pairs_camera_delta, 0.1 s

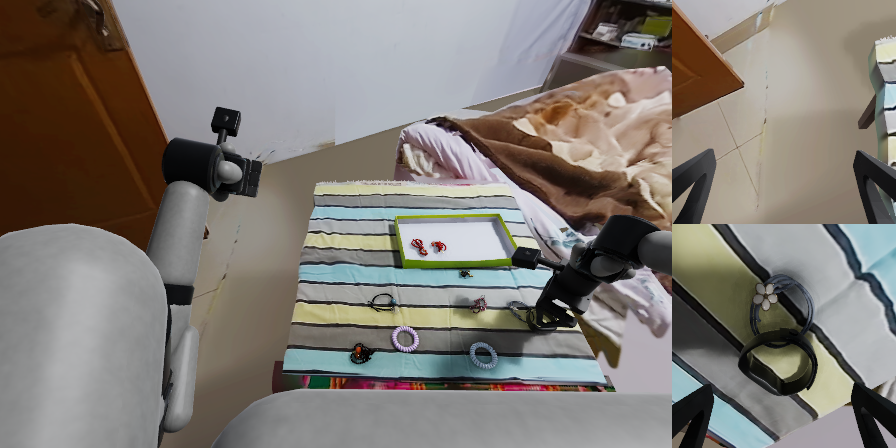R 435 170 673, -2 69 73, 65 -54 53, 87. L -215 -99 666, -12 -10 99, 98 17 14, 89. Base. Camera 659, 1 -69 -72

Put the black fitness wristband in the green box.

R: position x=+2 y=+1 z=+1 rotation rx=+0.1 ry=+0.1 rz=-0.3 grip=+1 | L: position x=+0 y=+0 z=+0 rotation rx=+0.0 ry=+0.0 rz=+0.1 | base forward=+0 left=+0 turn_left=+0.0
